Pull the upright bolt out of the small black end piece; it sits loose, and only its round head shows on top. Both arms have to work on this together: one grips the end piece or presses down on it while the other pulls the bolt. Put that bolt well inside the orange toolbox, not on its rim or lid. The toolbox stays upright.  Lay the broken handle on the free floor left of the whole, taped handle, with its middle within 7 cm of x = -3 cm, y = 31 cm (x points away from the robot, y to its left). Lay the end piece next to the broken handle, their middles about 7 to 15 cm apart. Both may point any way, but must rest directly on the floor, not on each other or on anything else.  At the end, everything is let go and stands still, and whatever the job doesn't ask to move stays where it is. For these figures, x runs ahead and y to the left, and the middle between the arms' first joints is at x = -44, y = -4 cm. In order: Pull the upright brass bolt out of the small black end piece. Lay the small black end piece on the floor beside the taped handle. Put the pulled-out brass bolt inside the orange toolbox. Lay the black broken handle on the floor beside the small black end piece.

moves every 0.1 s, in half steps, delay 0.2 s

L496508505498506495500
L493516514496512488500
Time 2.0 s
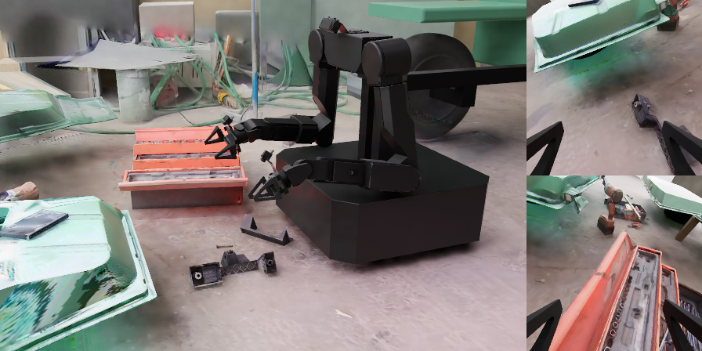C520 R451658741413536467456471585099e554653803 L492663636413540470482530594099e610653654

L486522516492518482494
L480530520491524478494
L481538523491526473491
L481538523491526473494
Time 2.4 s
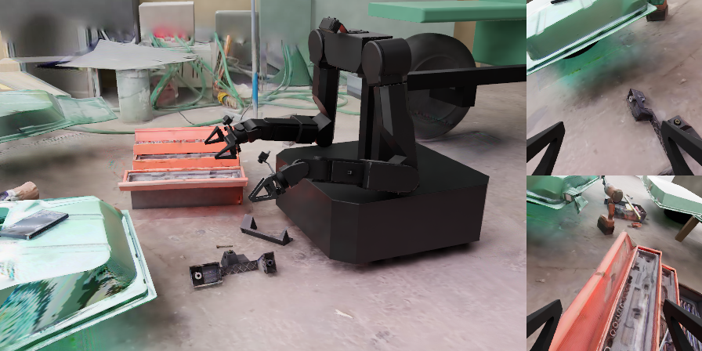C520 R451658741413536467456471585099e554653803 L490666640416549479498536593093e607652649

L480538525491526473492
L481538523491526473495
L481540523490526475493
L482542521491526473500
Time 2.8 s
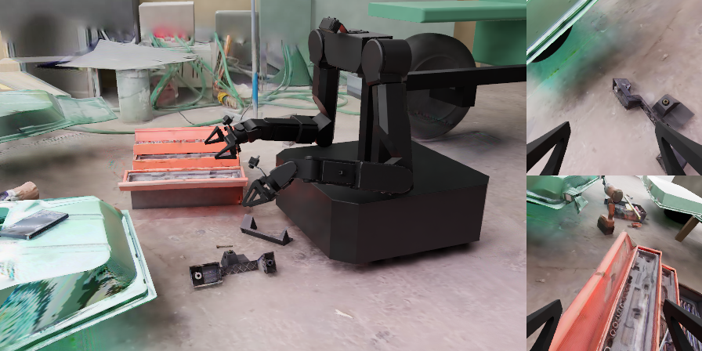C520 R451658741413536467456471585099e554653803 L487673645423563489520540589084e601650641

L484546522491526471494
L482544519491524473500
L484548520491524473493
L486552520491524471494
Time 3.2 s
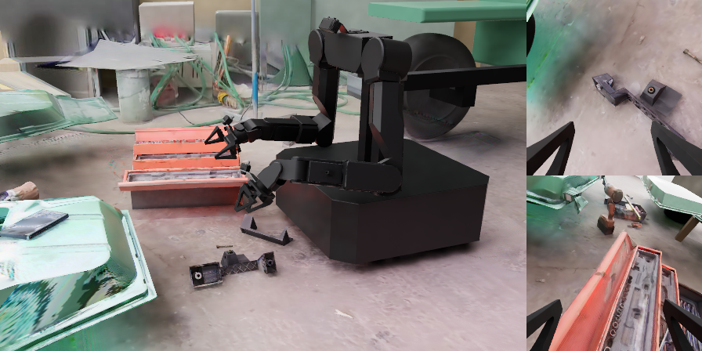C520 R451658741413536467456471585099e554653803 L483681651436577499547540579075e589647635

L486556520491524471492
L484558522491524473495
L486566527491526471494
L485568531493524472500
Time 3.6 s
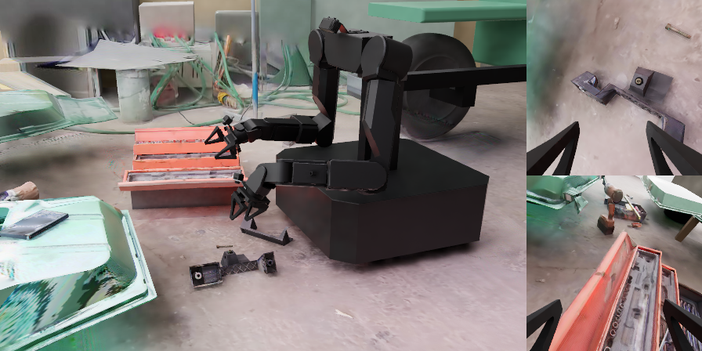C520 R451658741413536467456471585099e554653803 L480690653452588503568535565065e577643632

L489546517496512482500
L493540512495510485500
L498542512495512485500
L494542515497512486500
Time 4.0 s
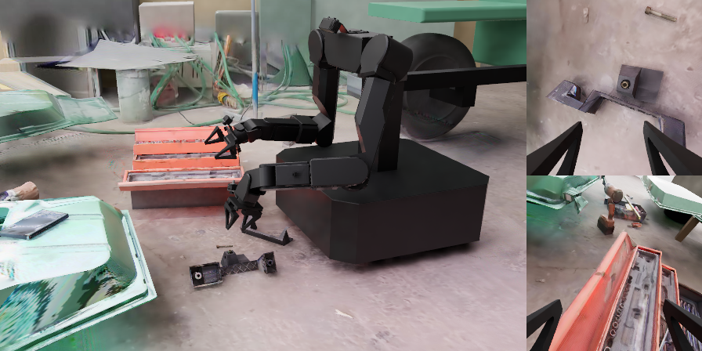C520 R451658741413536467456471585099e554653803 L478699657465593504579528555061e566640633

L493532514498510489500
L497526509497506490500
L497522508496504494500
L498520510498506495500
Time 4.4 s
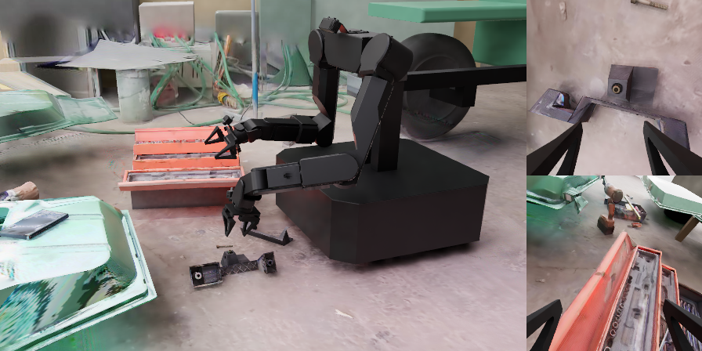C520 R451658741413536467456471585099e554653803 L477706658473596504585522548061e559638634

L498518512498506493500
L495516507498504495500
L493516508498504495500
L497516508498504495500
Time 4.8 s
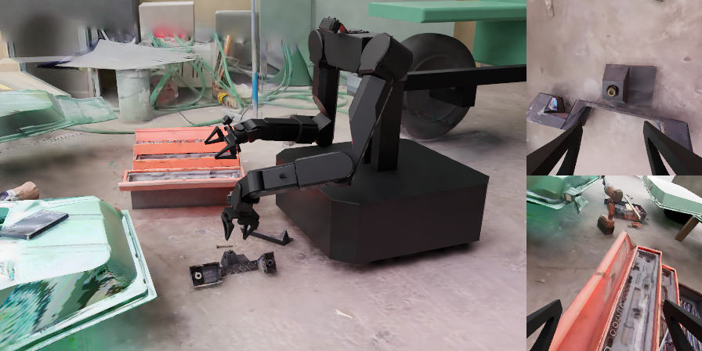C520 R451658741413536467456471585099e554653803 L477709659477597503587519545061e556637635

L497510508
L497504508
L498504506
L498502506
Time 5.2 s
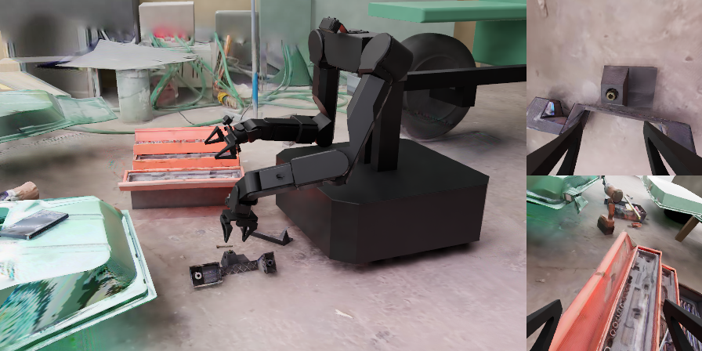C520 R451658741413536467456471585099e554653803 L477711659479598503588518544061e554636636

L498502506
L497502508
L497502508
L497502508
L497502508
L498500506
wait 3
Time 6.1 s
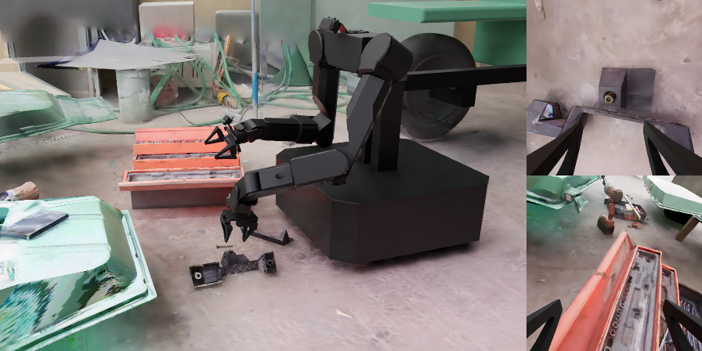C520 R451658741413536467456471585099e554653803 L477711660479598503589518543061e553636637

L493516502499500502500
L487534506501500504500
L491548512
L497548509500500500500
L499536504
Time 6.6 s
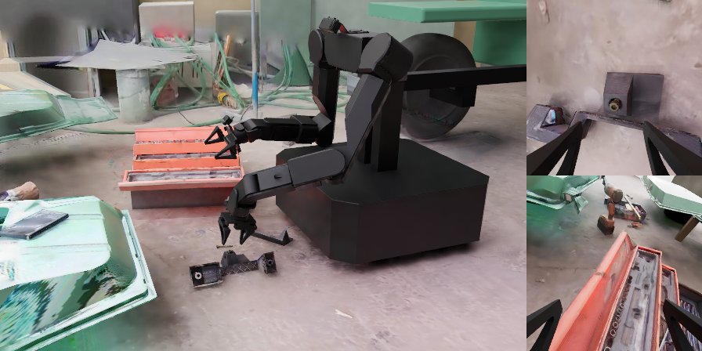C520 R451658741413536467456471585099e554653803 L474716662476597504588520543061e551635638

L501530498
L496526499
L497518501
L500516500
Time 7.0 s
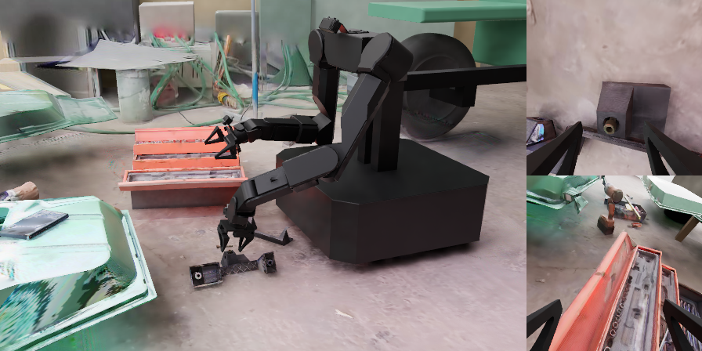C520 R451658741413536467456471585099e554653803 L473722662475597504588521543061e547635642

L501516498
L501518498
L500514500
L499514502
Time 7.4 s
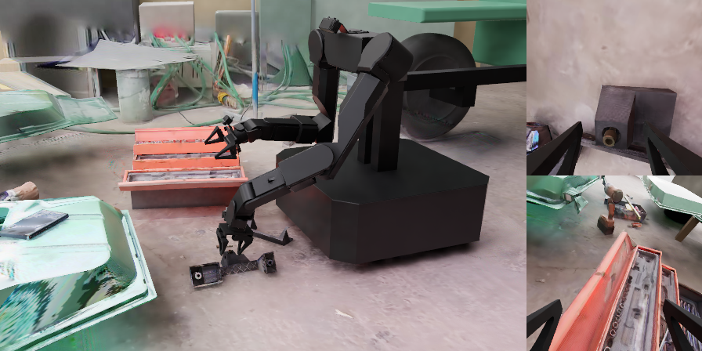C520 R451658741413536467456471585099e554653803 L473725662475597504588521543061e544634644

L498514499
L500510500
L501504498
L503502499499500502460
